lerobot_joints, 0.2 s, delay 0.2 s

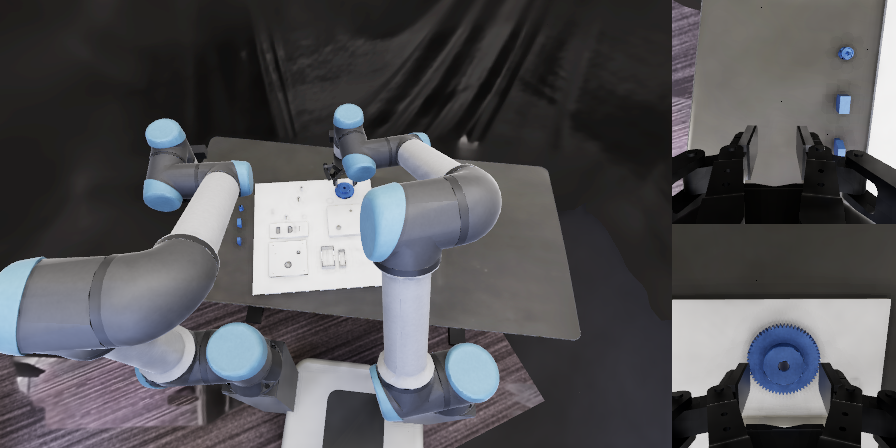R joints -164 -60 96 -126 -90 7, 569 54 60, 0 0 -100, 17 -99 0, 48. L joints -171 -91 123 -122 -90 -1, 399 447 143, 0 0 -100, 17 -99 0, 28. Camera -151 37 1080, 48 3 -87, 8 -100 1
{"right_j1.pos": -163.6, "right_j2.pos": -59.6, "right_j3.pos": 96.0, "right_j4.pos": -126.4, "right_j5.pos": -90.3, "right_j6.pos": 6.6, "right_grip.pos": 56, "left_j1.pos": -170.8, "left_j2.pos": -91.0, "left_j3.pos": 123.3, "left_j4.pos": -122.4, "left_j5.pos": -90.0, "left_j6.pos": -0.8, "left_grip.pos": 33}

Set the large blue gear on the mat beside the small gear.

{"right_j1.pos": -163.6, "right_j2.pos": -58.3, "right_j3.pos": 96.7, "right_j4.pos": -128.4, "right_j5.pos": -90.3, "right_j6.pos": 6.6, "right_grip.pos": 57, "left_j1.pos": -170.8, "left_j2.pos": -91.0, "left_j3.pos": 123.3, "left_j4.pos": -122.4, "left_j5.pos": -90.0, "left_j6.pos": -0.8, "left_grip.pos": 33}
